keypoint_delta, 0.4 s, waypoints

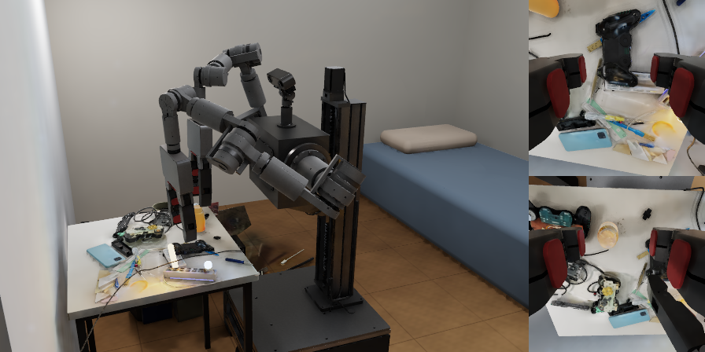R -240 719 1738, -2 100 -7, 39 -6 -92, 106. L -277 760 1559, 3 99 10, 43 8 -90, 106. Base. Camera 861, 0 34 94, 100 0 0

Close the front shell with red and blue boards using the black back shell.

R505499482497500499501500501 L500504502500500500501500500 B500500500
